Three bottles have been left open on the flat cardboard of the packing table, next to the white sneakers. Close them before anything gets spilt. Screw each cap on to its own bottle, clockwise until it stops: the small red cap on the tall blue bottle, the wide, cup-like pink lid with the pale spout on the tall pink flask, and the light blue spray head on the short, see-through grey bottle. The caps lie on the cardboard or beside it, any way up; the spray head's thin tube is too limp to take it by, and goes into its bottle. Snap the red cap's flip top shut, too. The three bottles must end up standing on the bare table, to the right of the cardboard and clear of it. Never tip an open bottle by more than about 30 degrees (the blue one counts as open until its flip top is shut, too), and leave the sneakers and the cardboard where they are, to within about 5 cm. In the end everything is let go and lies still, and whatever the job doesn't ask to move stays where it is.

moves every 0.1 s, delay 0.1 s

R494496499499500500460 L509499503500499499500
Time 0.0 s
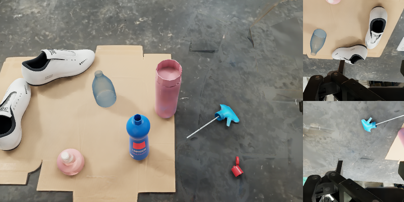C560 R587615312497589546400501491088e584571163 L407614301497588548400501492089e431570152

R488492498499500500460 L517498506499499497500
R480502498495498498461 L532502512497495489500
R473512497492498498477 L546506517495491481500
R469533497485496496493 L553514521490486471500
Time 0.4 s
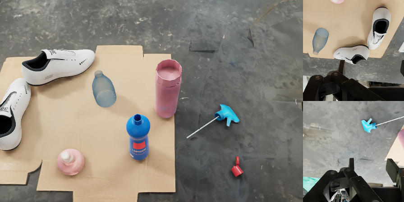C560 R584617311499590544401504489048e584569164 L413615302501588547401508488089e430568154

R468549498480494495500 L554520525485483464500
R471565499475493495500 L551526526481480460500
R474574500473492494500 L548530527478479458500
R478579500472492495500 L545534526474479458500
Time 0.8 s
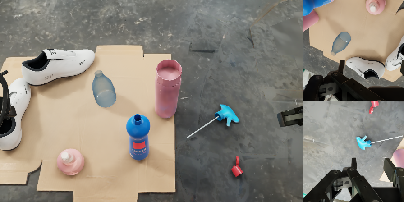C560 R577633310503597526402508481048e584560175 L429623307527589538415540467089e425560164

R480580501472491494500 L544535525473480459500
R483580503474491495500 L543535524470480460500
R485579505475490495500 L542535523468481461500
R487581505476490496500 L542535523466483463500
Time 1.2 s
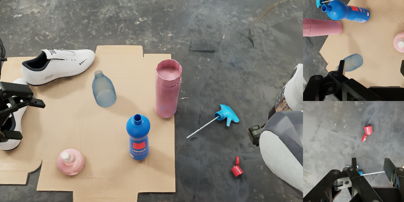C560 R572658307507600499405506471048e583548199 L442635312557579523446557438089e419549184

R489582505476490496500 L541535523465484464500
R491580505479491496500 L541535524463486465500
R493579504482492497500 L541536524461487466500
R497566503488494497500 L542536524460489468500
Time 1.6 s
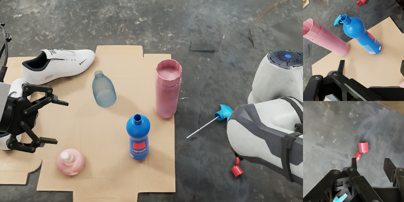C560 R569683306510597477407501463048e579544228 L455645315581557509479544413089e419545210

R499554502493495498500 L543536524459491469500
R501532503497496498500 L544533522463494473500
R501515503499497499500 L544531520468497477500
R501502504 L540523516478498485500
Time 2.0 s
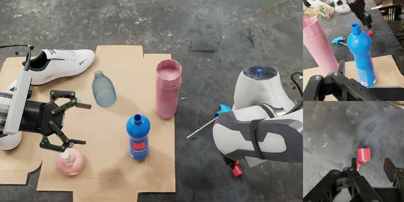C560 R568698305511595470408499461048e577546246 L468656319595532499495512401089e425547238

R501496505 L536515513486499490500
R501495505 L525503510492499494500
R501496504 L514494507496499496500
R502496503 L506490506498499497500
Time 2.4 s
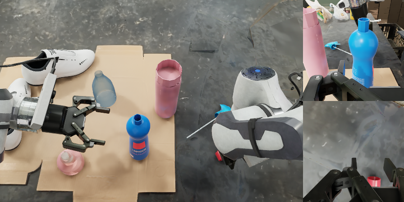C560 R568698305511595471408499461048e576546247 L476662321597526495495501400089e430552251

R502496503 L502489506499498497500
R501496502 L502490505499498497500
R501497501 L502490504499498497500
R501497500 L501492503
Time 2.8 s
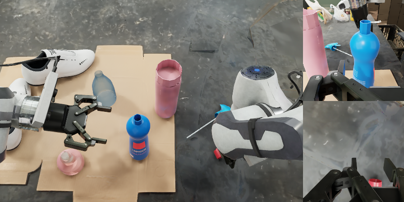C560 R568697306512595471409499459048e576546247 L477661321597525495495501400089e431553251

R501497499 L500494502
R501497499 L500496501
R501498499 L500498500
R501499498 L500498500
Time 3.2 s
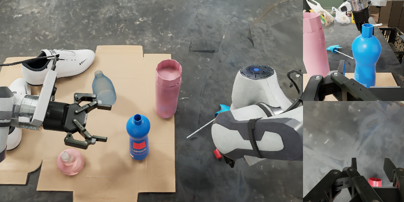C560 R568697306512595472409500459048e576546247 L477660322597523496496500400089e431553251

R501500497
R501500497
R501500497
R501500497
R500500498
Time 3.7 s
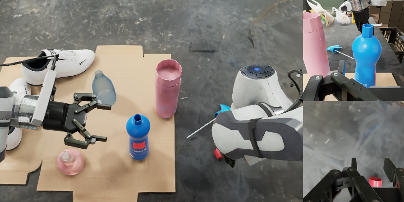C560 R569697306512595472409500459048e576546247 L477660322597523496496500400089e431553251

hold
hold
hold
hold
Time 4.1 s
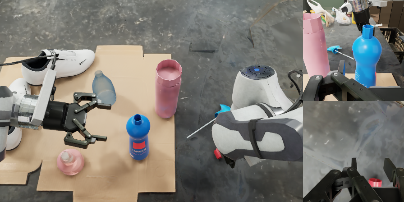C560 R569697306512595472409500459048e576546246 L477659322597523497496500400089e431553251

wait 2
R499492502 L508502499
R498484503 L516503499
R491484513502501500500 L531506498
R483487522504502501500 L544511497
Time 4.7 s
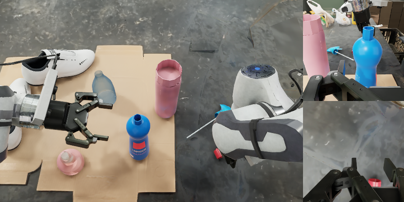C560 R569695306513595472409500459048e577546245 L479659323597522496496500400089e431552251

R472497533505504502500 L550515497
R464507539506506503500 L551517496
R466521533504506503500 L539516497
R470534526503506504500 L527515498
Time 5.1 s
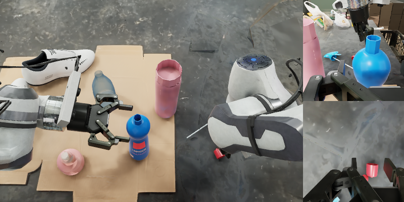C560 R564691313513597478409502459048e576546245 L493661322598521496496500400089e435553251

R480548514501505504500 L513513500
R487557505499505503500 L504512502
R490554501499505503500 L500511502
R492548500499505502500 L500511502
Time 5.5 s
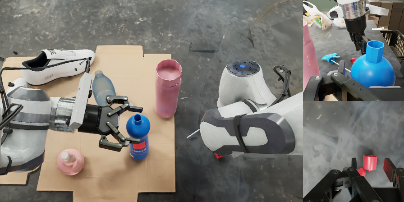C560 R560702315511597479408502460048e574549254 L498661321598522496496500400089e437553250

R494535502499504502500 L500511502
R495525504500504502500 L500511502
R495516506501504502500 L501510502
R495512508501504501500 L501508501
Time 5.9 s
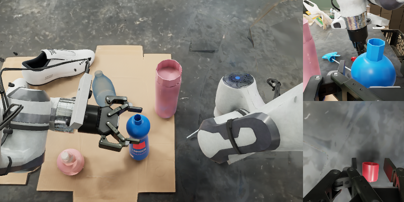C560 R560709314510597478408501461048e572552260 L498663321597523497497500400089e437553251

R495510507501504501500 L501506501
R495510507500504501500 L500503502
R495510507500503501460 L499501502501501500460
R495510507500503501460 L498499503501501500460
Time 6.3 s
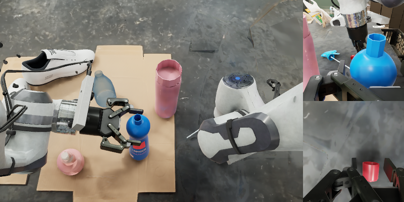C560 R560709314510597479408501461048e572552261 L499664321597523496497499400088e437553251

R496509506500503501460 L499499503501501500460
R496508504500503501469 L499499502501501500460
R496507504500502501473 L500500500500501500460
R496507504500502501473 L500500500500501500460
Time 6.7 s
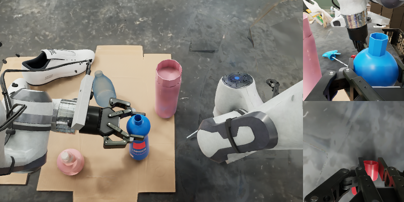C560 R559710315510597479407501462027e572553261 L498664322597523497497500400063e437553252

R496502504500502502473 L500494500500501500460
R496496504 L500488500
R496483504 L500479500
R497471503 L500471499
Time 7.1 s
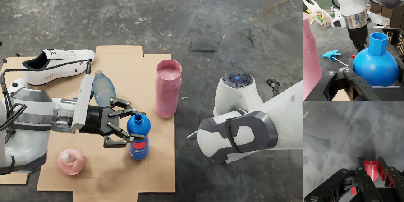C560 R559710315510597479407501463027e573552260 L498664322597523497497500400063e437553251

R498448499 L503467494
R501428491499500502490 L507463489
R503411481500497506490 L521463479
R504402474502494510490 L534465471498502501490
